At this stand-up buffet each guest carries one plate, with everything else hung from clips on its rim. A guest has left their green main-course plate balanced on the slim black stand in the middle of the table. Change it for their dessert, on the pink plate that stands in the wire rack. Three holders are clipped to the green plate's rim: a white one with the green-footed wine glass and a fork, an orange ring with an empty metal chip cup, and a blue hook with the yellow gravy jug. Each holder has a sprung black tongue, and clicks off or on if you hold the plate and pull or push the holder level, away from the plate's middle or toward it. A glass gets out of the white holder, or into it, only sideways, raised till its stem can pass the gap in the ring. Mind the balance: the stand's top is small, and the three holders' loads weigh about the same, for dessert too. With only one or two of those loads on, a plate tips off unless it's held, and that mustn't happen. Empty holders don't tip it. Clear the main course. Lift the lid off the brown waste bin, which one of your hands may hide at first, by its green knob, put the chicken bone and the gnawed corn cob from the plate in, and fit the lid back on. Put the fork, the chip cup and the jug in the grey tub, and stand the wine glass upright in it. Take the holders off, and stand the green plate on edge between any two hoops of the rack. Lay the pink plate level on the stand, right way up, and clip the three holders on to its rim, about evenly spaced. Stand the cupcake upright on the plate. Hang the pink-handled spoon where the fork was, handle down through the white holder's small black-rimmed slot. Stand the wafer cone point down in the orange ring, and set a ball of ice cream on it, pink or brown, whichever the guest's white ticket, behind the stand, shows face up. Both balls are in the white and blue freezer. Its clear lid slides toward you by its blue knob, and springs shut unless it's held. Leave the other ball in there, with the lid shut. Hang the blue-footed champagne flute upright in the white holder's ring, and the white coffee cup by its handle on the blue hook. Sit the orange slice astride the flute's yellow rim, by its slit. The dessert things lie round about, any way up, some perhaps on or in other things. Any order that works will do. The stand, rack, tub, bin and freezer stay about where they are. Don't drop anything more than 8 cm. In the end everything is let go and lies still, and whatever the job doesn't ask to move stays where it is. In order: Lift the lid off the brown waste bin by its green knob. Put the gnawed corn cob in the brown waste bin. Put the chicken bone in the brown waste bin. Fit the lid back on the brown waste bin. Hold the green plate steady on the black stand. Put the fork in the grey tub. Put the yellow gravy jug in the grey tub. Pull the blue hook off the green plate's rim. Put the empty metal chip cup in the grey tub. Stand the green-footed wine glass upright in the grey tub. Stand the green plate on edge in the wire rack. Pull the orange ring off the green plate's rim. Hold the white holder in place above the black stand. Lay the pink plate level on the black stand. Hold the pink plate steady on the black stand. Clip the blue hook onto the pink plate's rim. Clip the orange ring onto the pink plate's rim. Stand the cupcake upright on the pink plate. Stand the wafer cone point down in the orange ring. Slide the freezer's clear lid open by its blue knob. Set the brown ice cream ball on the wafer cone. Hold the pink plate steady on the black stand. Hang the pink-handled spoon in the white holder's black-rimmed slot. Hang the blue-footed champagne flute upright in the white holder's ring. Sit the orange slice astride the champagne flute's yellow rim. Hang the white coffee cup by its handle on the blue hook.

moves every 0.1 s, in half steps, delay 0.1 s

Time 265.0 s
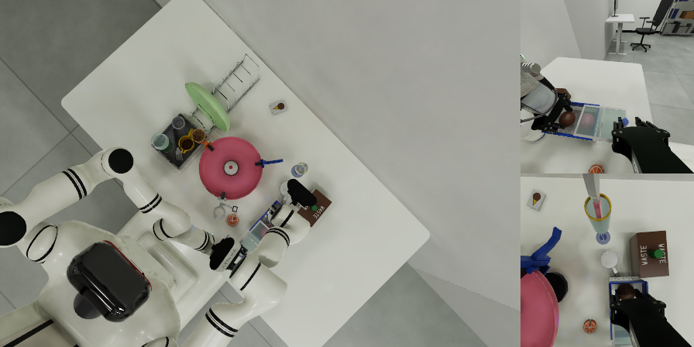C586 R522828234500600499574500432044e501704208 L492820200552577463443499418036e420733270

R500502497500500500487
R500502500500500500487
R500492500
R501482499
R503464500
R504452504
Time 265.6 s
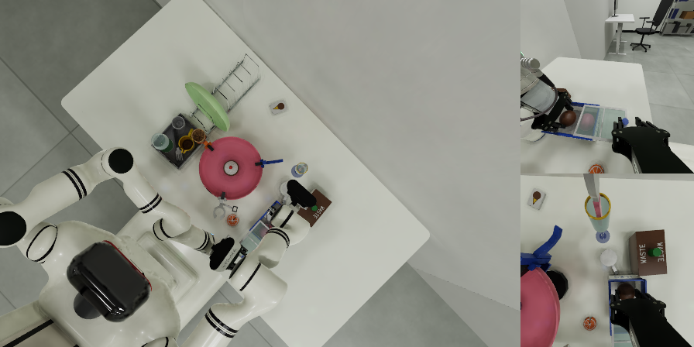C586 R521826233499600498574499433044e501701208 L492820200552577463443499418036e420733270

R504444507
R504440507
R503442506
R503446506
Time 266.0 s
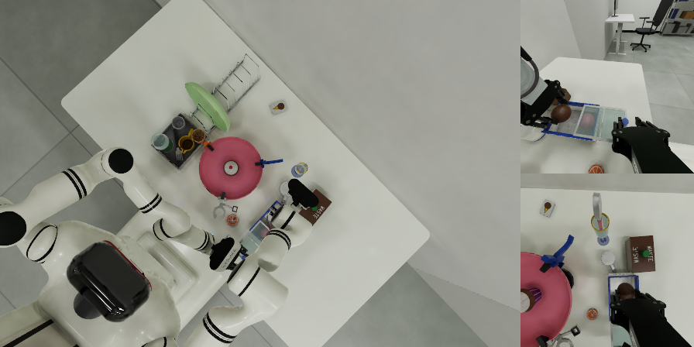C586 R521816233500600498574499433044e501692208 L492820200552577463443499418036e420733270

R503468503
R503488503e508492492
Re510500493
hold
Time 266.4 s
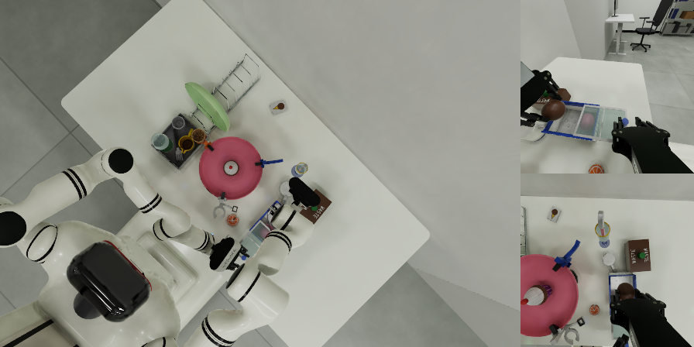C586 R521810234500600499574499433044e501687206 L492820200552577463443499418036e420733270

hold
hold
hold
hold
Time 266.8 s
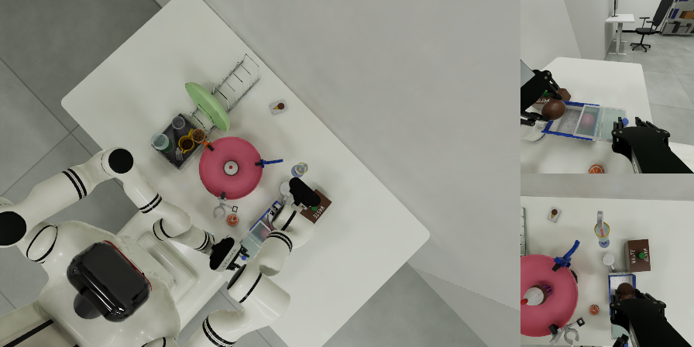C586 R522810234500600499574499433044e501687206 L492820200552577463443499418036e420733270

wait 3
L507500507
L514500514
L528500531
L538500544
L544498549e540442491
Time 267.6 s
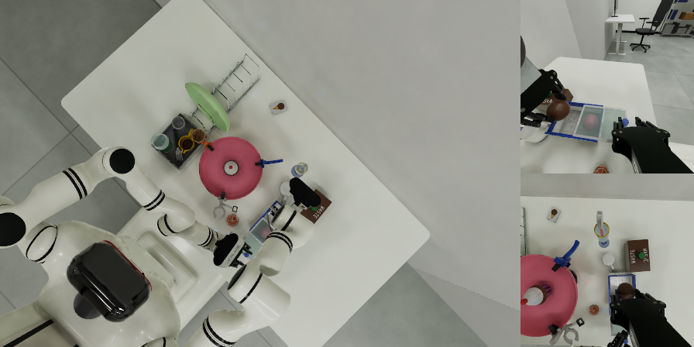C586 R522810234500600499574499433044e501687206 L496821205552577463443499418036e424727269

L545498548
L545496545
L545494545
L538494532e548446421
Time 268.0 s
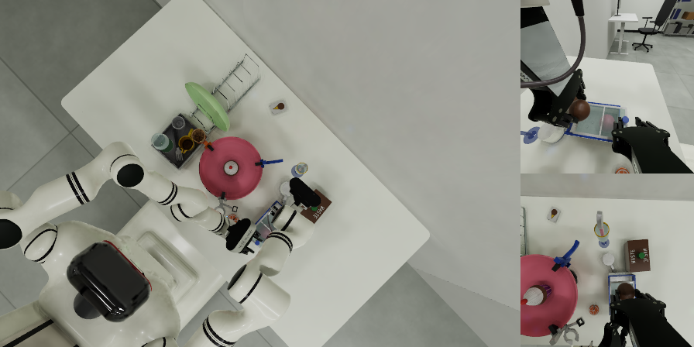C586 R522810234500600499574499433044e501687206 L503821214552577463444498417036e432717264

L524496516504506499500e525478446
L501486507
L486474511503506497500
L482456524500504494500
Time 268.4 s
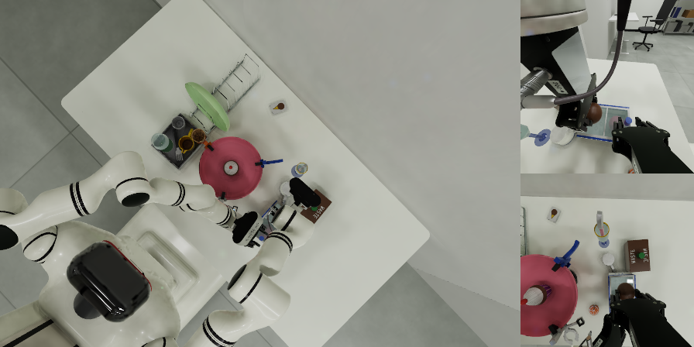C586 R522810234500600499574499433044e501687206 L506819218551577463442499419036e436709258

L482444538503506492500
L490460533501504493500
L494460534504510487485
L489450537507520482485
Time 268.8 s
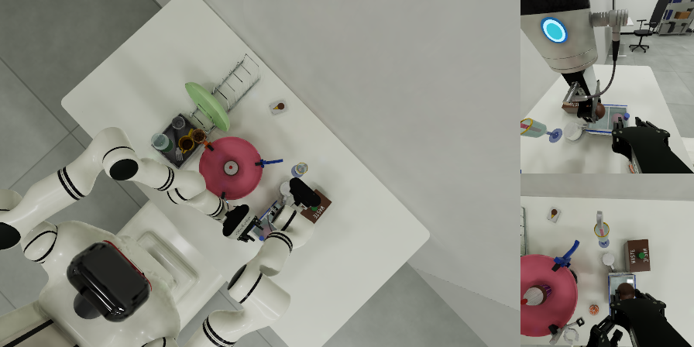C586 R522810234500600499574499433044e501687206 L502810223553575461437504423034e431704271

L493458535504512487490
R492492508503494500490 L487462538507514484500
R483482517506488500490 L475456537510520482500
R489482520506490500490 L484468535506510489500e473476527
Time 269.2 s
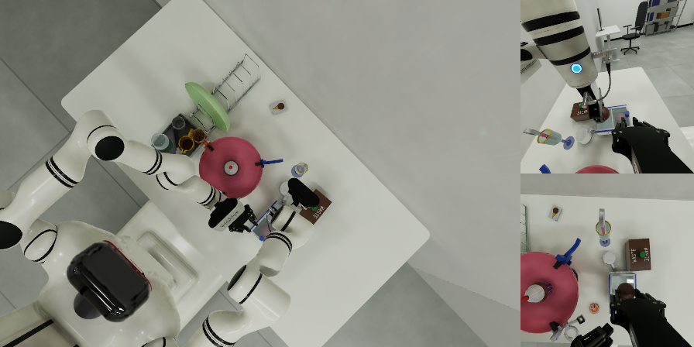C586 R519809235499600500576501435044e501685206 L498801231556570457427518433021e423700281

R484472530510484499490 L477474531507510490500e465484533
R469462540514474497490 L456476533510514487500
R473466538513480499490 L463482534508508489500
R480468534511482497490 L459492533510502493500
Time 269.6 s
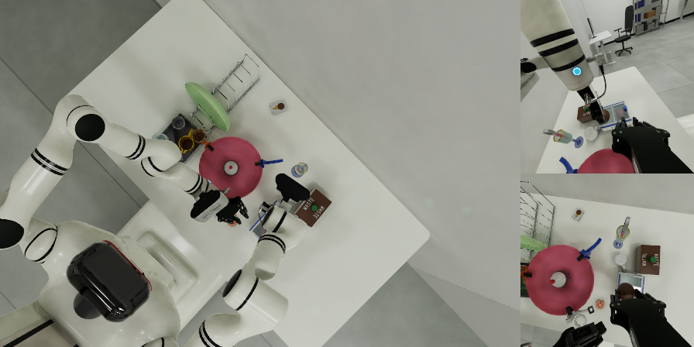C586 R515804240499600506583504445044e499680205 L492797235558569456424526440021e414698288

R475466534511478497490 L446494528511504492500e417522547
R470462538513478499490 L441498534510502493500
R475462537513478499490 L442502538513500496500
R472462537513476499490 L439502535513498496500
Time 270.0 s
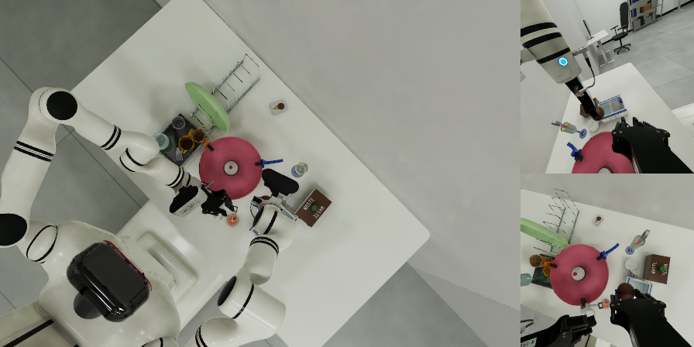C586 R509798246498599514591507459044e498674203 L481796241560569459424534445021e398703296

R473464538513478499490 L443504534511498497500
R468464541514476497490 L446512540511492503500
R462462547516472499490 L451516544513488507500e422536501
R473472535511480500490e506490489 L465514533508490506500e445530499
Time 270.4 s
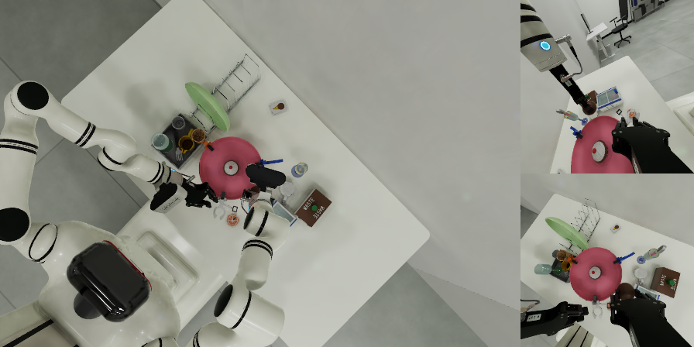C586 R502791253495597522597510477044e497670201 L469797247562572467425539446021e382707300

R476478535511480497490 L473518533506482511500
R462480544514474497490 L477522542510478516500
R468486535511480500490 L483518528508484511500
R470494535510480499490 L490512518506490508500
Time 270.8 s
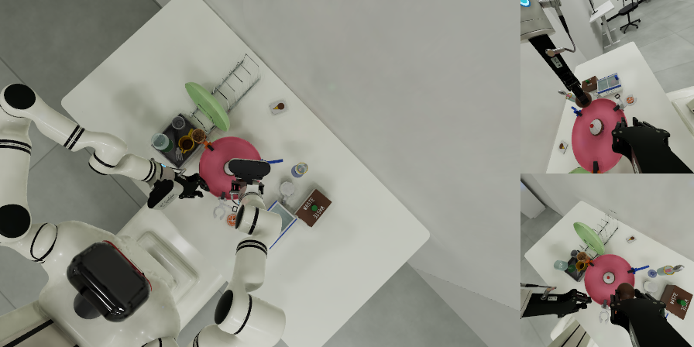C586 R495786261491595529599511494044e497669200 L463801255558578479429536439021e375713299

R460498545514474497490 L492512514504490507500
R463498537511480500490 L496508513503494506500
R466504534508480500490
R458508545513474499490
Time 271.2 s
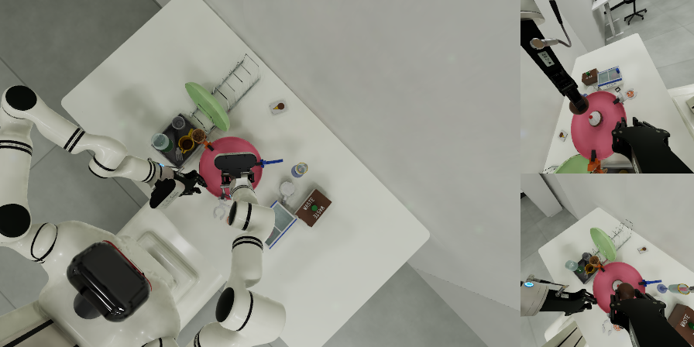C586 R488785269487593535599510510044e498671201 L462803257556581484431534436021e374715299

R460508534510480499490 L501500504
R465510533510480499490 L501500504
R455508548513474499490e509540514
R463508537508482500490
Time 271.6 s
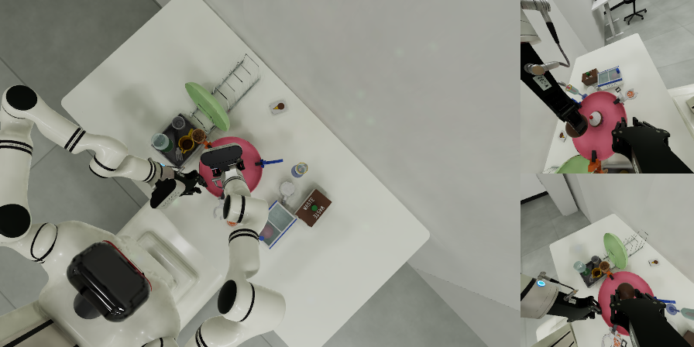C586 R479786278482590541596507527044e498676204 L462803258556581484431534436021e375714299

R465514530507480499490
R455512540511474500490
R458510534510480501490
R469512525506484500490
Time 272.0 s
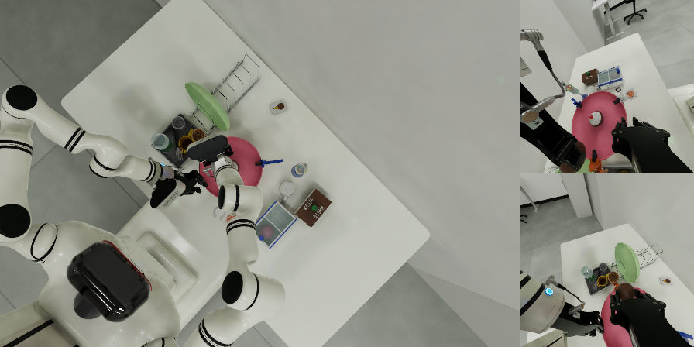C586 R470787286474586544590504544044e499684207 L462803258556581484431534436021e375714299

R469508525507482499490
R470508524506484500490
R475510517504488501490
R479506516504490501490
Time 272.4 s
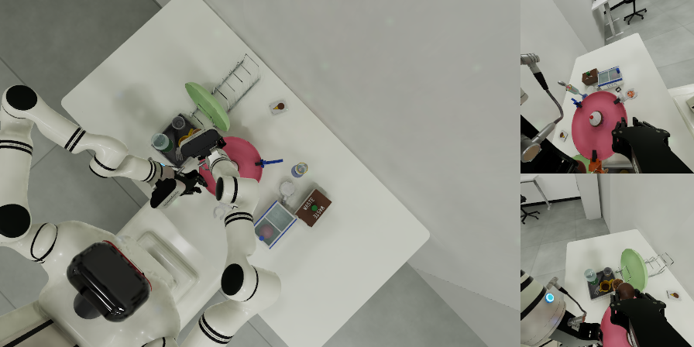C586 R466788291470584545585502553044e498689209 L462803258556581484431535436021e375714299

R489506506501494499490
R490504507501496499490
R487502510503494500490
R486502511503494500490
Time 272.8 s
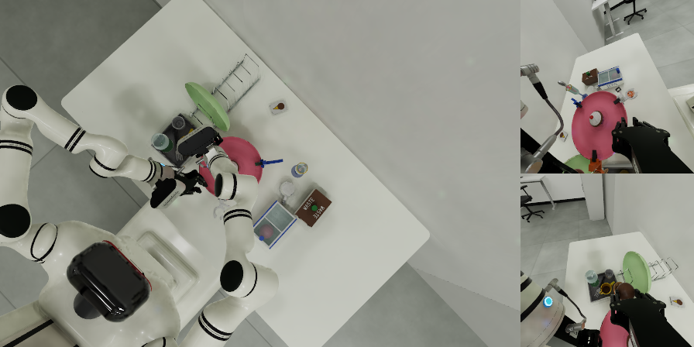C586 R463788293468583545582500557044e497692210 L462803258556581484431534436021e375714299

R489506508503494500490
R486504509503494500490
R490504507
R494502503
